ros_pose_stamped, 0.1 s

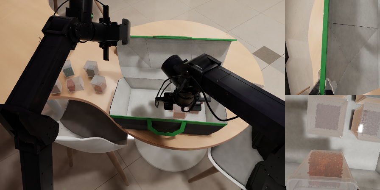R 348 -103 122, 18 -1 -98, -4 -100 0, 48. L 563 103 267, 58 -55 -59, -68 6 -73, 5. Camera 0 -1 704, 57 4 -82, 2 -100 -4
right_pose: {position: {x: 0.3477, y: -0.1033, z: 0.1223}, orientation: {x: 0.996, y: -0.017, z: 0.091, w: 0.004}}
right_gripper: {position: 0.0479}
left_pose: {position: {x: 0.5632, y: 0.1029, z: 0.2667}, orientation: {x: -0.523, y: 0.724, z: -0.443, w: 0.083}}
left_gripper: {position: 0.0049}

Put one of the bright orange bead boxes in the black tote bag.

right_pose: {position: {x: 0.3449, y: -0.0937, z: 0.1137}, orientation: {x: 0.997, y: -0.045, z: 0.067, w: 0.003}}
right_gripper: {position: 0.0348}
left_pose: {position: {x: 0.5633, y: 0.1027, z: 0.2670}, orientation: {x: -0.523, y: 0.724, z: -0.443, w: 0.083}}
left_gripper: {position: 0.0000}
